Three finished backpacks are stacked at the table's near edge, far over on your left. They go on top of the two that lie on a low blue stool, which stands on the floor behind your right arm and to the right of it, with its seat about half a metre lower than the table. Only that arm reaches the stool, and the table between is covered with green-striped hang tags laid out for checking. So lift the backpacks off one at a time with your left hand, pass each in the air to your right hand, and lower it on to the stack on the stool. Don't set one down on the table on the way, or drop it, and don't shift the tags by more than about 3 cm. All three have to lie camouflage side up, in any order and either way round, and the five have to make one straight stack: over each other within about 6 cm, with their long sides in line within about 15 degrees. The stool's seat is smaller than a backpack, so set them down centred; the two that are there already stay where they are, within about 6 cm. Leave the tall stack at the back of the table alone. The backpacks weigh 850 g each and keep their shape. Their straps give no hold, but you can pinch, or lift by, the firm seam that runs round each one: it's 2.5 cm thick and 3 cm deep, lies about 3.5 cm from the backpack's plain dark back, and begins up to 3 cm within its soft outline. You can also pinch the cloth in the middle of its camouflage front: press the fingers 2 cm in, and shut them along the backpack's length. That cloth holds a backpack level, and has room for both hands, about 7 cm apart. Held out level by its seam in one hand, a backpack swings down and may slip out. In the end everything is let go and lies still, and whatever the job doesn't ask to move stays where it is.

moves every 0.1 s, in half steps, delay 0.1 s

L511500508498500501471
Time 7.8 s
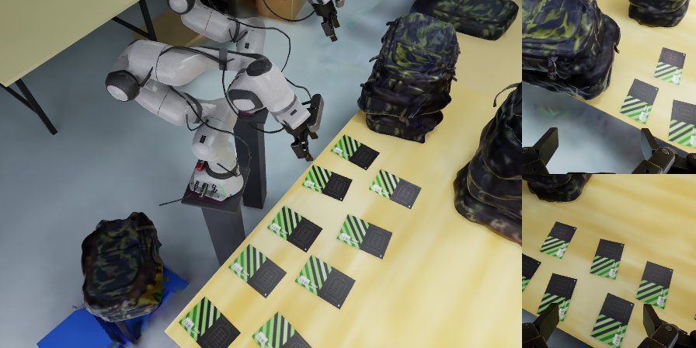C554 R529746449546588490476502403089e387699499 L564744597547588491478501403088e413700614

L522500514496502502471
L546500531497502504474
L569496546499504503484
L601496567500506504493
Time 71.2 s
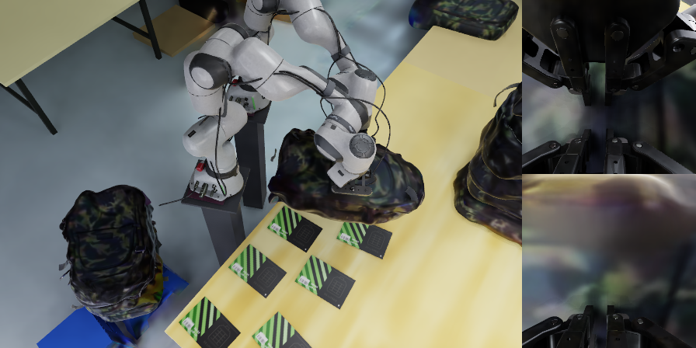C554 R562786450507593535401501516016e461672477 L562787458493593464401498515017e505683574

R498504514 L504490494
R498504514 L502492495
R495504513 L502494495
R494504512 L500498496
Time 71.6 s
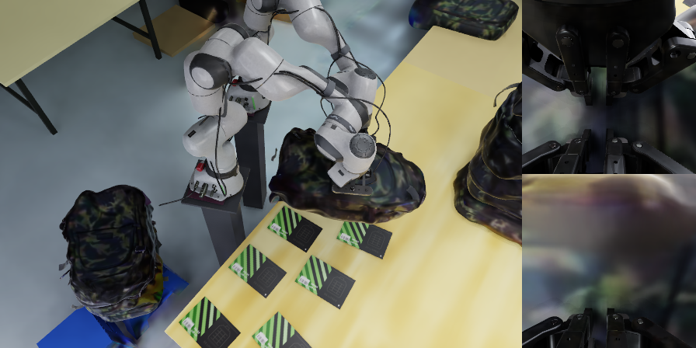C554 R562786450507593536401501515016e461672477 L563786457494593463401499515017e505682574

R494504512 L500498496
R494504512 L500500496
R494500512494498505490 L500498496491500500490
R494496510485498505490 L500498496480500501490
R494488510467498509490 L499498494464500504490
R492480511452498510490 L498498496452500506490
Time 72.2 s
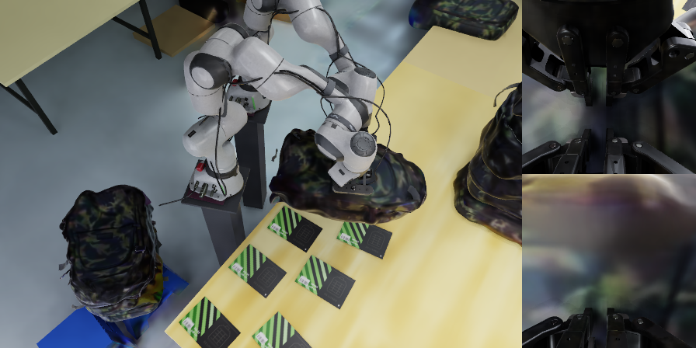C554 R563786450506594533401501515016e461672478 L563786456493590457401499514017e505682575

R489478510447498510490 L498498505453500505540
R485478505449500509490 L498500514460500504540
R480482505465502506490 L493504512475502503540
R484478499477502502490 L484520512491504504533
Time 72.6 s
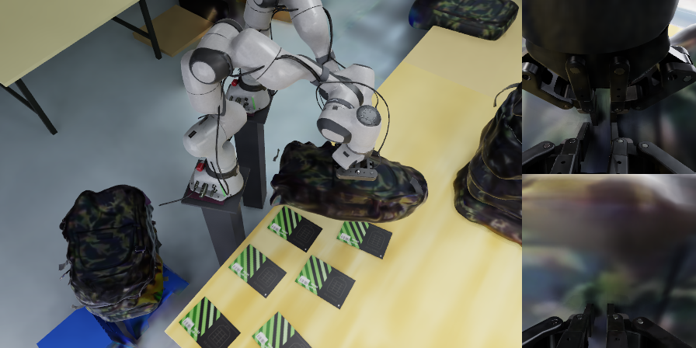C554 R563785451500599511401499513016e459672483 L565782454493576435401502513030e505681579

R493468495486502498490 L480528523501504506525
R500460491488502494490 L480526532503504507516
R504456489490502494490 L479514544504504509507
R506456488490502494490 L481508556507504510500
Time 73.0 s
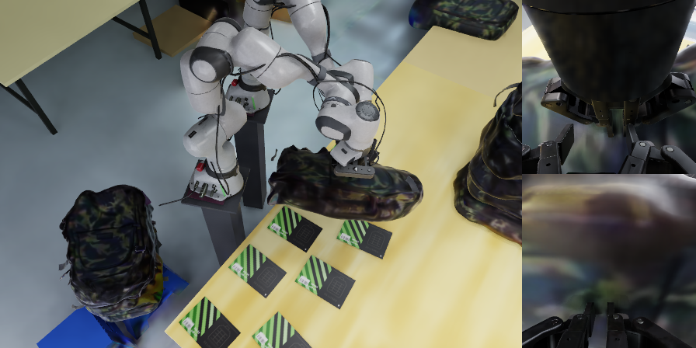C554 R561787452498600508401497513016e458672484 L566777455495572431401505512060e503679581

R498460477491504495490 L496516580514502511500
R487472464492504497490 L514526602519498511500
R469486440495506498490 L536536629528492511500
R452500419496508502490 L552542648533488513500
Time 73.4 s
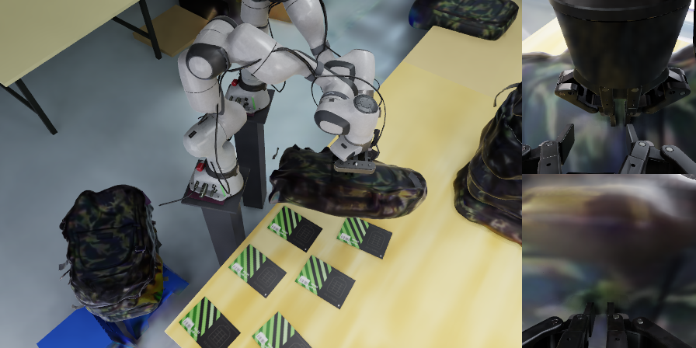C554 R562782451501600504401500514016e455671486 L569770460497572431401507511059e498677584

R433506388498512501490 L562540665540482514500
R420508368498512501490 L569536675543478515500
R402508348498512501490 L569536680545474516500
R388510334497512499490 L567534679545472516500
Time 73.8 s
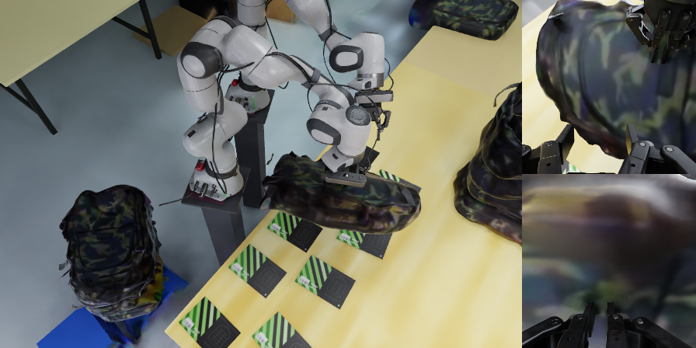C554 R553783437500600503403499523016e453671486 L582766478504581441400507503059e494674588

R375512329497514499490 L559536667543472519500
R366514329497514499490 L554538652541472520500
R358516335497514499490 L542542628536474520500
R354518342497514499490 L536546611532476520500
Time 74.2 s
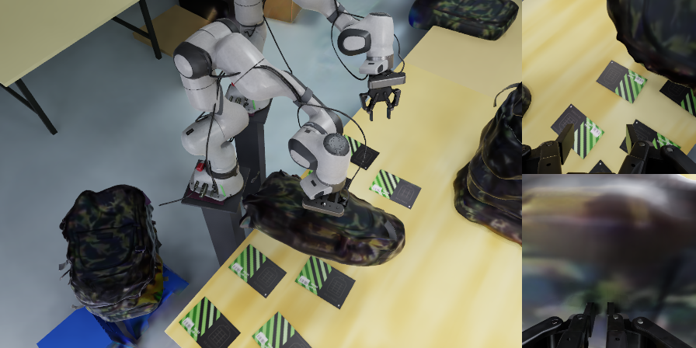C554 R535785413500600502406500533016e452671484 L594763499510589455401507490059e491673592

R348522351500514500490 L524550591527480520500
R344524358500514500490 L515554577525484519500
R337530366500514500490 L505558560520490519500
R333536370500514500490 L497562548518494518500
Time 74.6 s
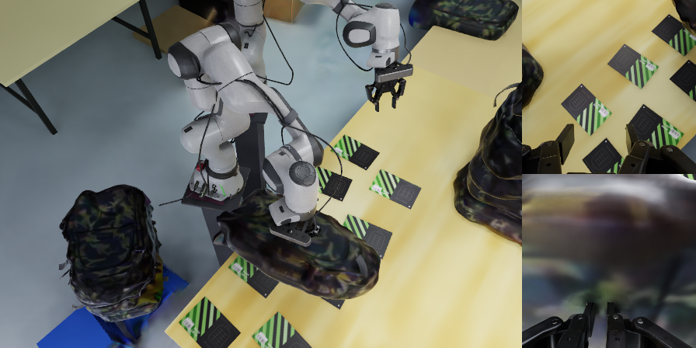C554 R513787391501600501410500544016e450671481 L599760507513592463402506482059e491673593

R325542382501514502490 L493564541515496517500
R319546392501514502490 L492566539515496517500
R311548407501514502490 L492566539513496518500
R305548419501514502490 L492566539513496518500
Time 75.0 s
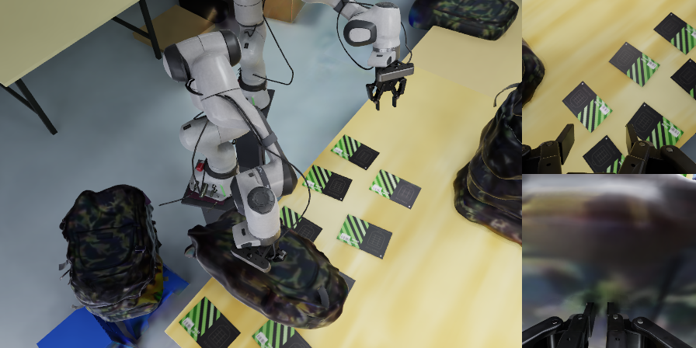C554 R487791375502600500416501554016e448671476 L599760508512593464402506481059e491673593

R300548435502514504490 L498558532511498514500
R296550446502514504490 L501542520507498510500
R292550461502514504490 L501524506504500505500
R290550471501514502490 L499504498
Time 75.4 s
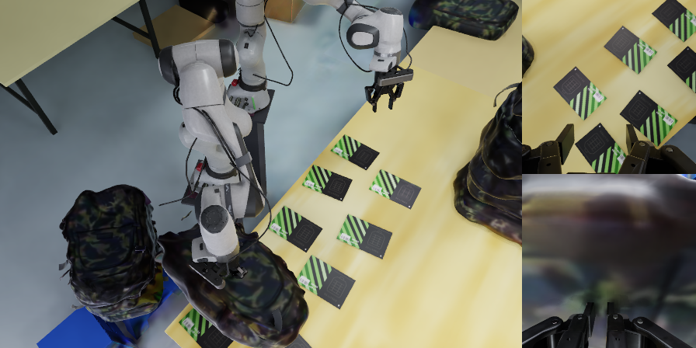C554 R458797367501600500423501564016e446672471 L599768513506595469402500479059e494674593

R288548485502516504490 L500492496
R286546495502516504490 L497488495
R287542510502518504490 L497490495
R286540521502518504490 L496496497
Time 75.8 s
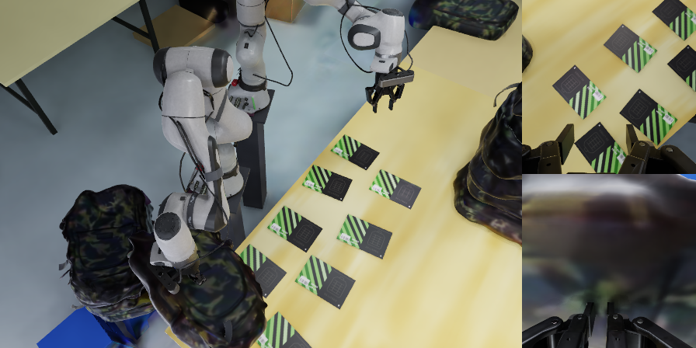C554 R427803366501600499431501573016e442672466 L599769513506595470402500480059e495674592

R288538536501518502490 L495498498
R291536550503520501490 L494500501
R299532566502522499490 L496500502
R303530580502522499490 L496500502
